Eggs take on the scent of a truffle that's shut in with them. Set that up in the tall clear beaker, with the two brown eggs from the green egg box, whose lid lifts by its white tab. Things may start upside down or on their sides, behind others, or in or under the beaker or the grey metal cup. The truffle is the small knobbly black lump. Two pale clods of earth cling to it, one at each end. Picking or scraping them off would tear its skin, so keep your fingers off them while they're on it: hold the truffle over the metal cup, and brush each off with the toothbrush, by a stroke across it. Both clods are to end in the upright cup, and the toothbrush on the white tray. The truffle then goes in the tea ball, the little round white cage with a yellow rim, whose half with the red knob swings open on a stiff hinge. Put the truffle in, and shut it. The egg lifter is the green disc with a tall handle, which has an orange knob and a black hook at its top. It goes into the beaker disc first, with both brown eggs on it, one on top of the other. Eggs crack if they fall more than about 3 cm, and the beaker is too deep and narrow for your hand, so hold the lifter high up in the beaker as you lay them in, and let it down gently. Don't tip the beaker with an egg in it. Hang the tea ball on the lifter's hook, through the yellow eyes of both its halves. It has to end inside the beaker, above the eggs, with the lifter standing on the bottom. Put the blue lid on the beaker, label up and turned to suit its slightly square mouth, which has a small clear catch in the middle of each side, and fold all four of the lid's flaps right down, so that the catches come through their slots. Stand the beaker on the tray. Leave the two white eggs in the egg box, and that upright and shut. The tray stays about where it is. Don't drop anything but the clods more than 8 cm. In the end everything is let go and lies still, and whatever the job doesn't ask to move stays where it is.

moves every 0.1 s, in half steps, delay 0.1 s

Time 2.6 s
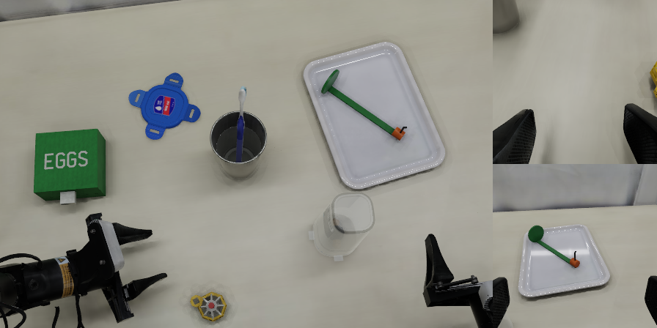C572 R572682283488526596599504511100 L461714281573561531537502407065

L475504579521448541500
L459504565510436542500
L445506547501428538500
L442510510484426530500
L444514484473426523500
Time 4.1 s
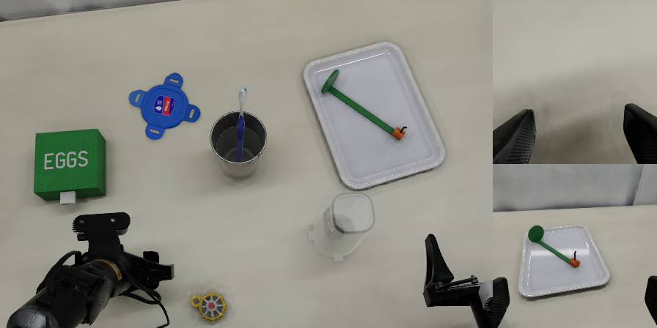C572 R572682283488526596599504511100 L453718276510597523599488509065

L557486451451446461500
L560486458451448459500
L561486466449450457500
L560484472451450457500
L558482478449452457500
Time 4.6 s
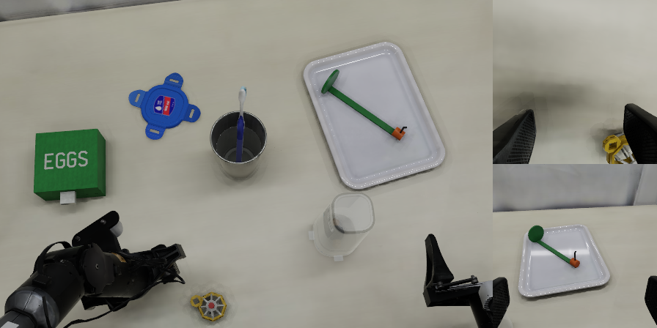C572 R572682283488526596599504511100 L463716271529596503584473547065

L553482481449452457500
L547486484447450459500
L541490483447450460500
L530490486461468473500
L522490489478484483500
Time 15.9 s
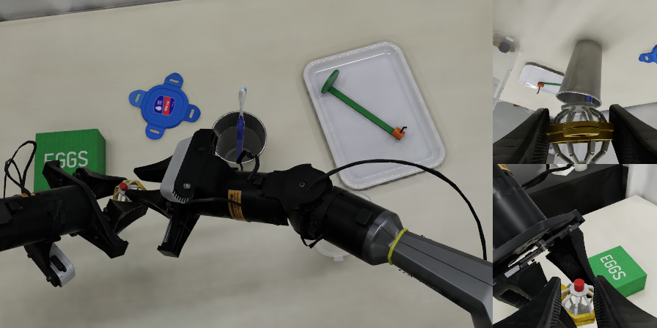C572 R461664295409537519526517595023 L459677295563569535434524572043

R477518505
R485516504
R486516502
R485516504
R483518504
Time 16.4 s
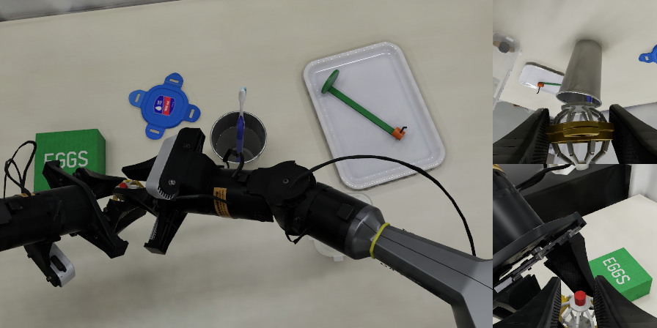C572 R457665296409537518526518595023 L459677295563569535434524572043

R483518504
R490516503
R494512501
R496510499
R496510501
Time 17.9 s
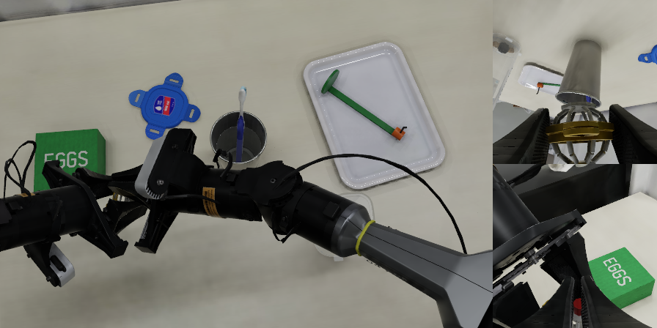C572 R454667297409538518526517595005 L459677295563569535434523572043

hold
hold
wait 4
R502502498500500500508
R502502498500500500508
R500500500500500500505
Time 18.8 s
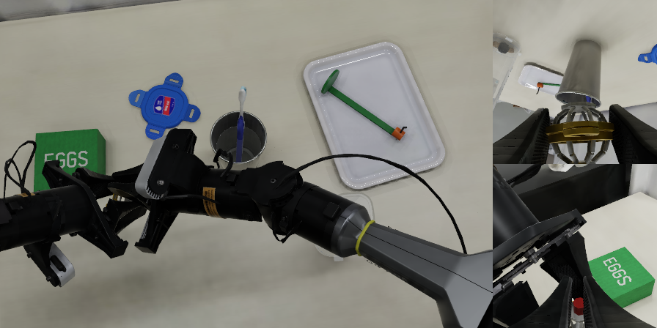C572 R455668297409538518526518595010 L459677295563569535434523572043

hold
R500504500
R498510498
R498508498
R498508500
R498506500
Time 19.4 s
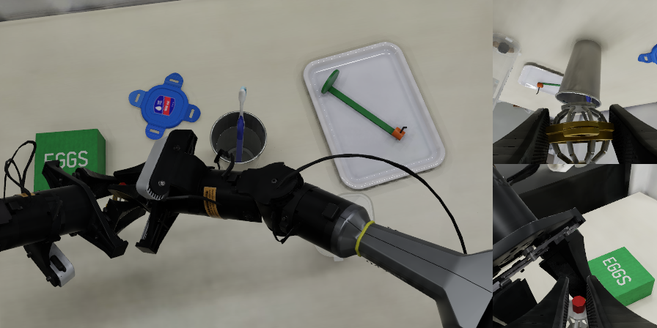C572 R455668297409537519527518595012 L459677295563569535434523572043

R498504500
R498504498500498500495
R498502498500498500495
hold
hold
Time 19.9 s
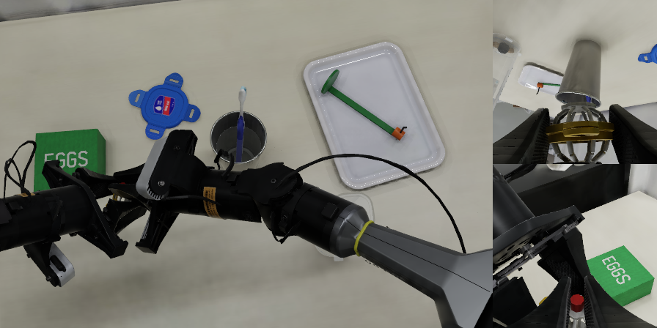C572 R455669297409538519527517595009 L459677295563569535434523572043

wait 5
R500500500496500501500
R500500500494500503500 L502500500498498498500
R502498502485502510500 L502500500499496496500
R501494504477502517500 L502500500497496494500
R503494506467504524500 L502500500497494492500
R505494507460506527500 L502502498495492489500
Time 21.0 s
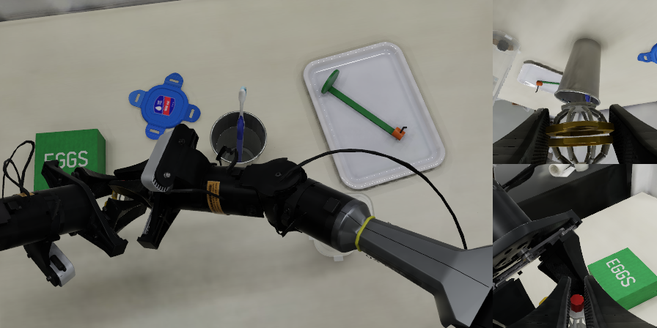C572 R455668298407533517526526593009 L459677295564568536434525571043

R505498509458508527500 L503504496495492489500
R507498509456508526500 L503502496495492489500
R507498511456508528500 L504502499495492489500
R507498511454510528500 L504500499495492489500
R507498511454510526500 L504500499496492487500
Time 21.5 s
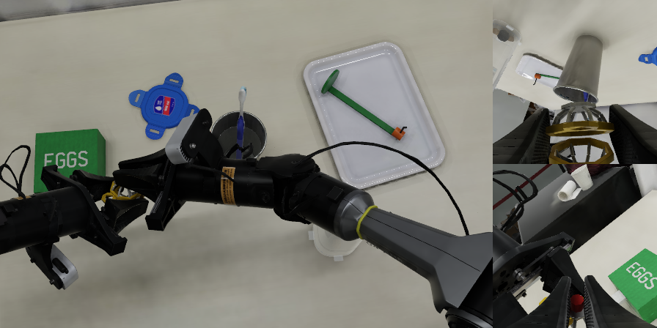C572 R456667300403520514523554581009 L459677295566565538432530566043

R507500511454512526500 L504500499496492487500
R507502509454512526500 L504502499496490487500
R507504511454512526500 L504502499495490489500
R507504509452512524500 L502500498495490489500
R507504509454512524500 L502500500495492489500
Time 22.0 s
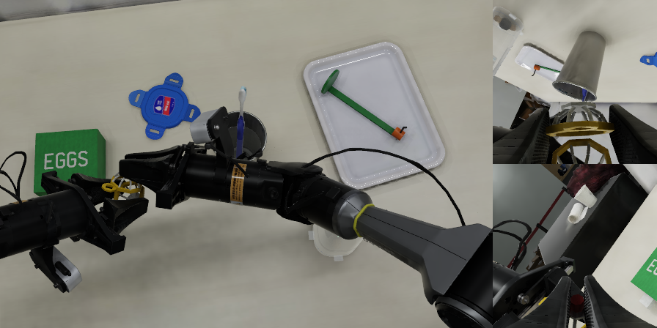C572 R457667303402507519517579559009 L459677295568562540430537562043

R507506509452514524500 L504500501495492489500
R505506507452514524500 L504500499497492490500
R503510505453514522500 L505502497495492489500
R503512505455514520500 L503502496495492489500
R504510503455516520500 L503502496495492489500
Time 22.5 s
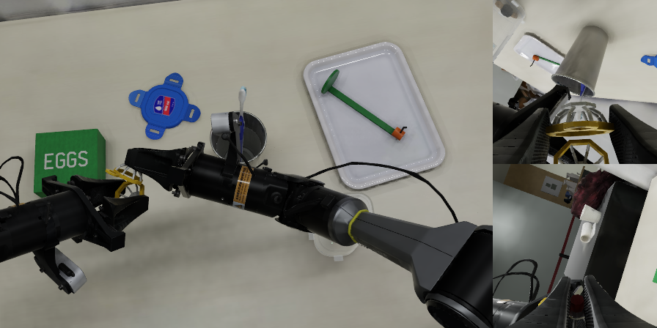C572 R459668306404498529507595530009 L459677295570558542430543556043

R504512501455516520500 L503502496495492489500
R504512501455516520500 L503500496495492489500
R504512499455516520500 L503500496495492489500
R504512499455518520500 L505500497496492487500
R505514497455518518500 L505500497496492487500
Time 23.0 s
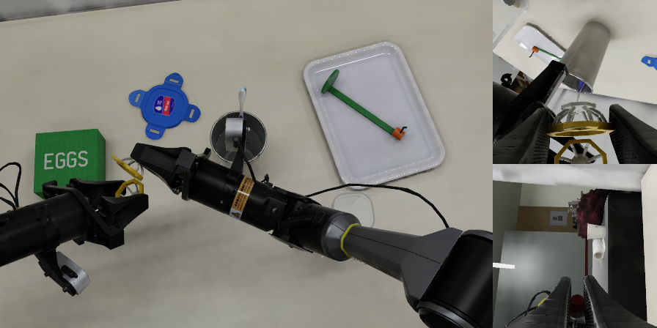C572 R461670308410496542496600500009 L459677295571555545430549551043

R503514494455518518500 L505500497497492490500
R503514494455518518500 L505500495495492489500
R503514492455520516500 L505502495495492489500
R503516492456520514500 L503502494496492487500
R503516490456520514500 L505502495496492487500
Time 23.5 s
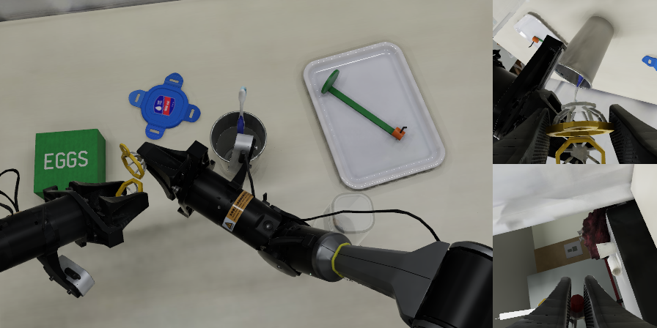C572 R462673310418499557480594473009 L459677295571551548430554546043

R503514490456520512500 L505500495496492487500
R504512488456522512500 L505498497496492487500
R504512488454522512500 L505498497496492487500
R502512488454522512500 L505498497496492487500
R500510486454522512500 L505498497496492487500
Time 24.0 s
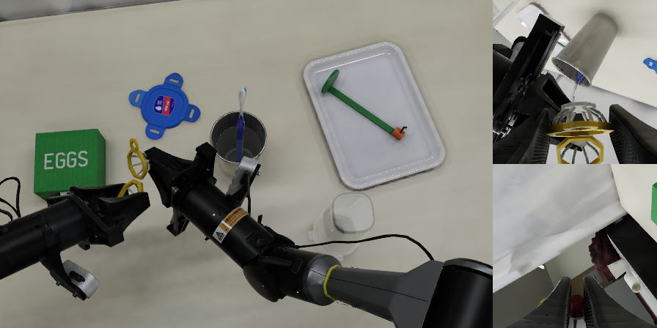C572 R464676309429510569465581452009 L459677295572547550432560541043

R500510484458522510500 L505498497495492489500
R500508484460522509500 L505496495495492489500
R498504486473512504500 L503498494497494492500
R496500487486504502500 L503498496497496494500
R495498491494498499500 L503498496
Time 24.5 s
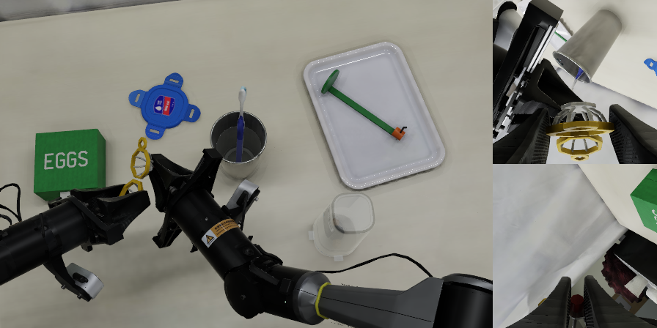C572 R465679308440523576451565442009 L460677295572545553433564537043

R493496491 L503498496
R493496491 L503498496
R493496491 L503498496
R495496493 L503498496
R495496493
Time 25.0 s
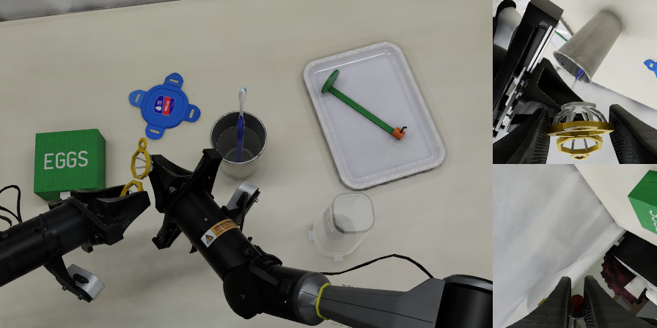C572 R465679307440524576451564441009 L460677295572544553433566536043

R495496493
R495496495
R497496495
R497496495
R497498495
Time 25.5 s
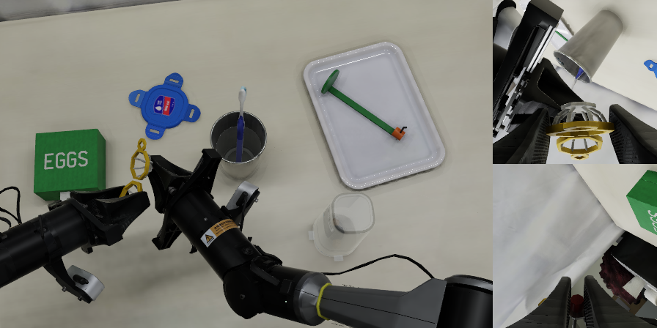C572 R465679307440525576452564440009 L460677295572544553434566535043

R497498495
R497498495
R497498495
R496498497
R496498497
hold
R498498498
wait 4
R499500496494504503500
R499502494487508504500 L500502500500498498500
R499502494485508504500
R499502496490508503500
R499502496494504501500
R499500496
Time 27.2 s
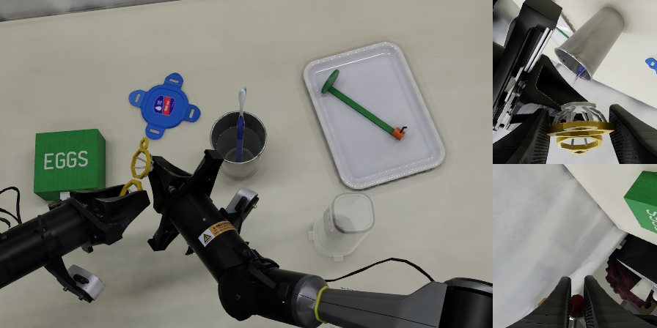C572 R465679307443528577446559439009 L460676295572543554434567535043

hold
hold
R498498498500498498513
R498498500500498498513
R500498502502500498508
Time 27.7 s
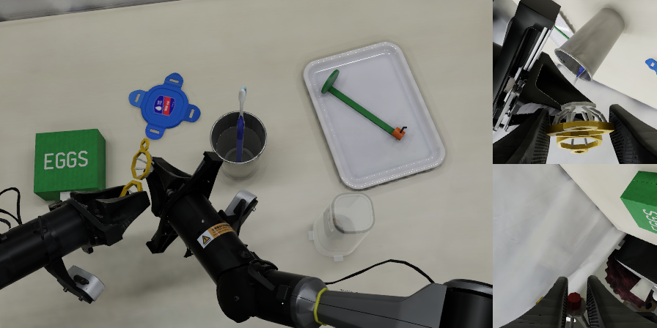C572 R464680306442530576448557437021 L460677295572543554434566535043

R503496505
R503496505
R503496505
R503496505
R503498505
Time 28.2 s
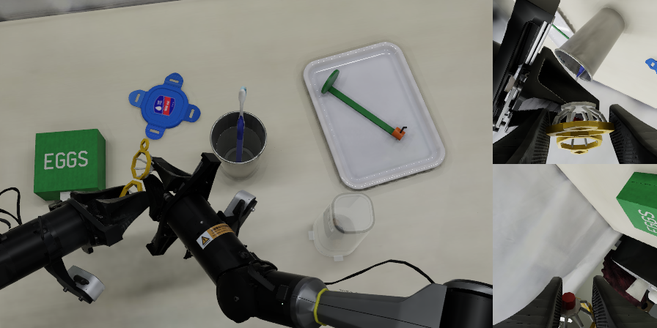C572 R464679306442530576448558437022 L460677295572543554434566535043

R509494495
R516492488
R519492482
R518500486
R519506491
R521504495
R525502497
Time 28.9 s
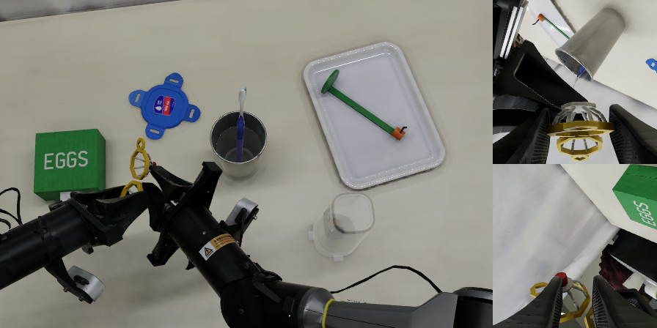C572 R465677301440529575449558437022 L460677295572543554434567535043

R528502500498506500500
R530502500498506500500
R527506506498508500500
R523510511500508498500
R522512515500508498500
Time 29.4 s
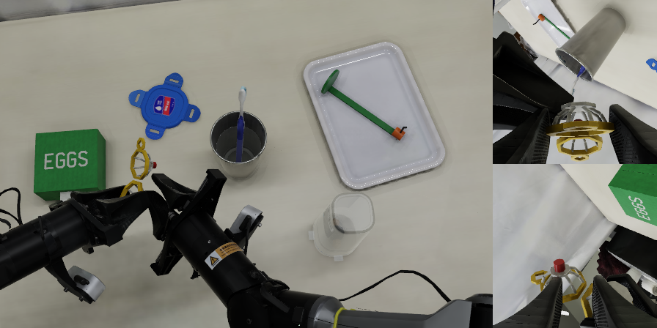C572 R466675298439529574449558436022 L460676295572543554434567535043

R522512515500508498500
R522512515498508498500
R520512517498508498500
R518512515498508498500
R515512512
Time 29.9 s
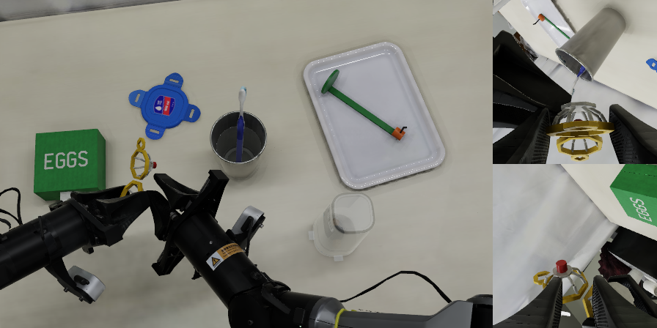C572 R467676299440529575449558437022 L460676295572543554434567535043

R511508510
R505506507
R502504502
hold
hold
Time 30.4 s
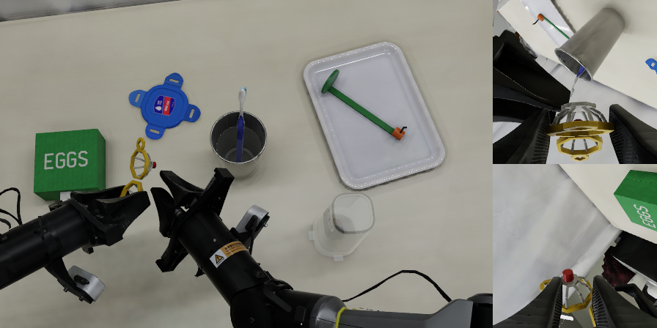C572 R468676300442529576447558438022 L460677295572543554434567535043

L485506508507510507500
L472512516514518514500
L458526514527534524500
L452536510534548531500
L467556489538558533500
L481570473536562533500
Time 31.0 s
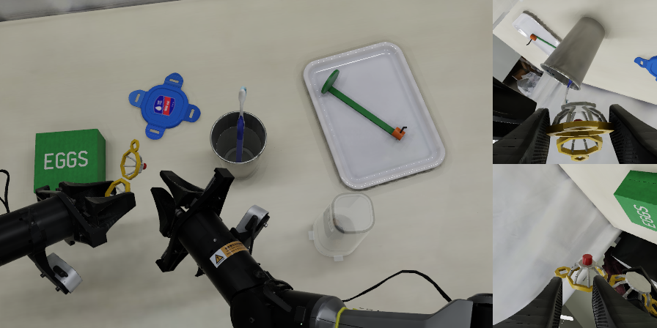C572 R468676300442529576447558438022 L452685297576548544435550557043

R491480507500484502507 L502582456534564533500
R482458512499468504507 L511588449534566533500
R495446507495448489515 L513592445534566533500
R513442496495436475512 L512596441532566533500
R542464475498432457518 L506596440532564533500
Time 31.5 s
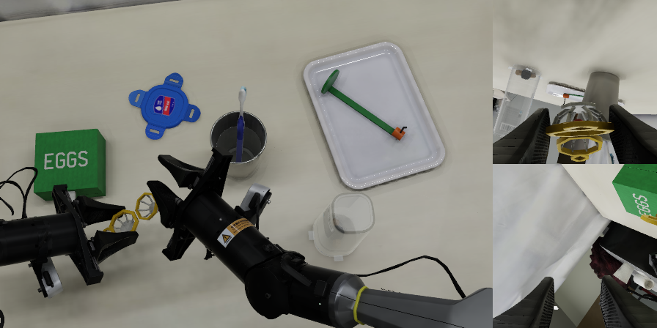C572 R468672303431532565460558429036 L453701289578558523456524587043

R562484460501434446512 L500592441532564531500
R573502437502436442518 L494580453527556526500
R578508420504434442512 L493570461523550521500
R590520413504438440518 L495554477515532512500
R604532417507444436512 L498542486507516505500
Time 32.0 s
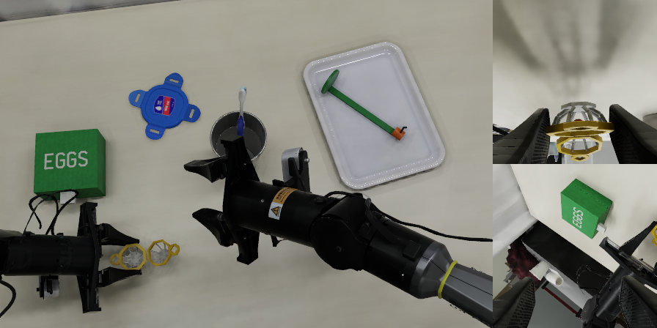C572 R483671292427562529521561423068 L453719279572570505492502600043

R620544432511452431518 L499532492504508501500
R633554441512456427512 L501528496
R640556450516460424518 L502516498
R645552459518462424513 L502508500
R641544475526462425509
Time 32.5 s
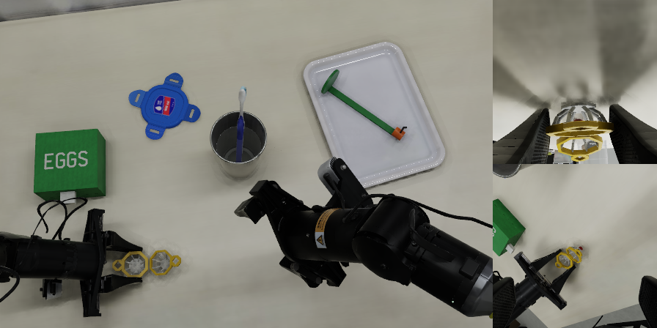C572 R505679281453586518564548440093 L452724278571570503496500600043

R634538482530460427500
R619526498535456432500
R610518509537454434500
R588510522540452441500
R573504530544450445500
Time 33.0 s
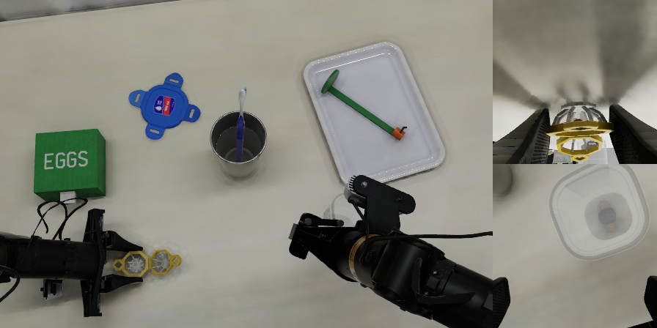C572 R528686279488595530594521472099 L452724278571570503495500600043

R552498531540454455500
R536492531535460464500
R521490521523476479500
R513492512514488488500
R509492505507496495500
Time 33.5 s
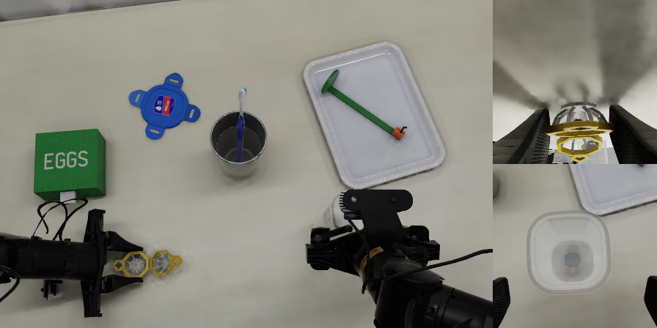C572 R536686284499587548600500502099 L453724278572570503495500600043

R508494503
R508494503
R508496503
R506496503
R504496501
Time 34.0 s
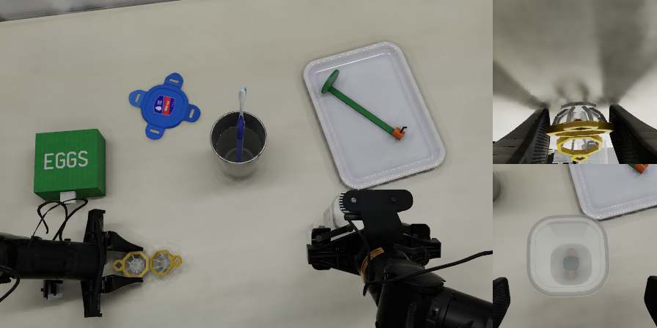C572 R536686285499587550600499503099 L453724278572570503495500600043

hold
hold
hold
hold
hold
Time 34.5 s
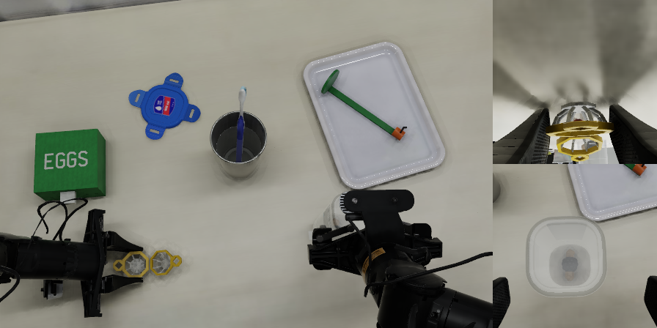C572 R536685285499587550600499503099 L453724278572570503495500600043

hold
hold
R490516513500498500500 L500500500500500500522
R480530526502496502500 L500500500500500500522
R481548534 L500500500500500500513
R483558538
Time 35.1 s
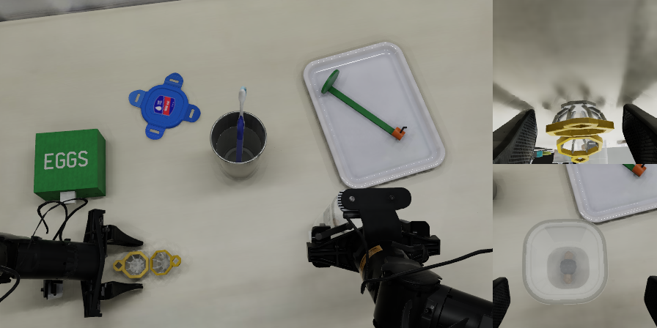C572 R536689287500586550600498505099 L453724278572570503495500600063

R487556535 L484486498
R490552531 L470470498
R491534521 L458458498
R492518513 L454450498
R493508505 L467458502508510513494
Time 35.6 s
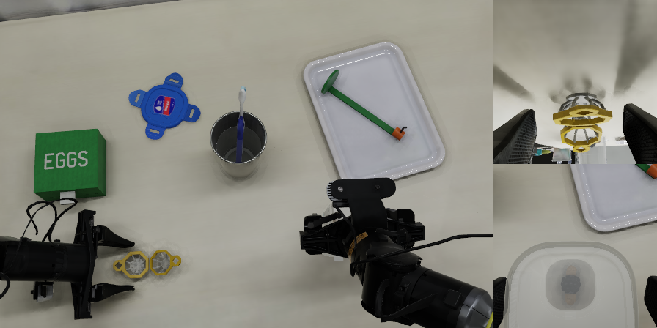C572 R535697292499586551600498505099 L449721277572570503495501600063

R494506503 L481468504515518526494
R494506501500500502494 L487476506524526544488
R494504501498500502494 L483480510533530555489
R496502501498500502488 L472484512540528564488
R496502499500500502488 L464488513541526566488
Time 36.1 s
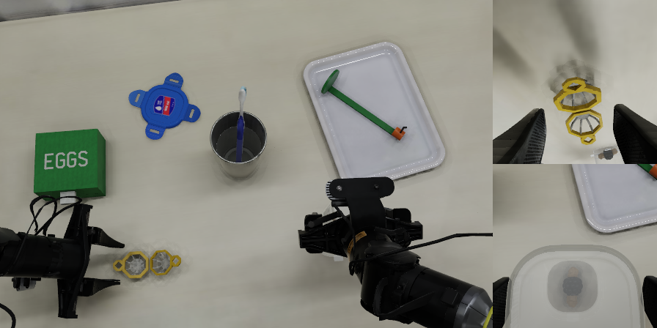C572 R535697292499586551600498505091 L446715278554584504511488599047

R496500499500500502488 L453490520548524565488
R496500499500500502488 L446490529552522564488
R496500497500500500488 L444488539558520560488
R498500498500500500488 L445484547563520559488
R498500500500500500488 L451484552563524557488
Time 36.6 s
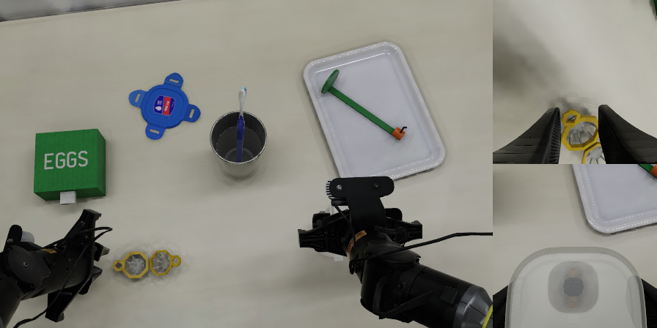C572 R535697293499586551600499505069 L438714280519595527537468587025

R500500500500500500488 L456484555563526555488
R500500500500500500488 L462488553561530557490
R500500500500500500494 L465490550558532560492
R500500500500500500494 L470500542547534567494
R500500500500500500494 L475504539541536568500
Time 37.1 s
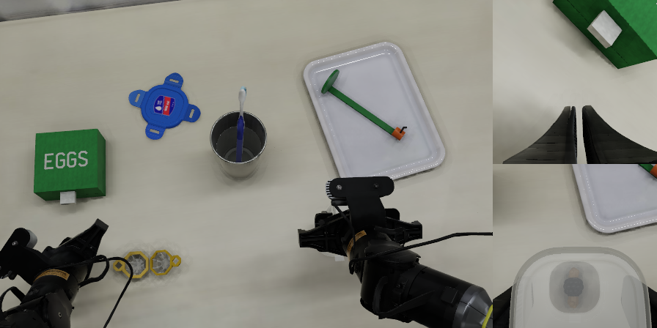C572 R535697293499586551600499505064 L430715287491579561570462560000

R500500500500500500504 L483510536533536571500
L488512533527534572500
L490508527520528563500
L491504523515522554500
L494496517512514534500
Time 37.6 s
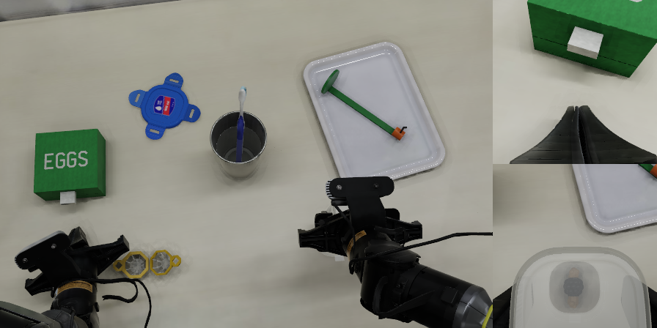C572 R535697293499586551600499505064 L428720291476563574592490538000

L498492514510508517500
L502488512507502505500
L502488512508500501500
L502490512506500501500
L502490512506502501500
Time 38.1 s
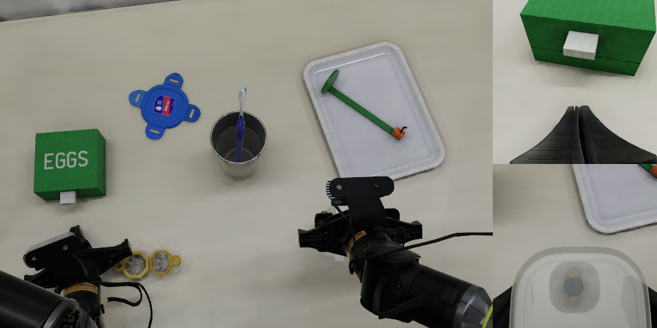C572 R535697293499586551600499505064 L427721292473559576594500534000

L503492510
L501492506
L501496504
L501498504
L501498504
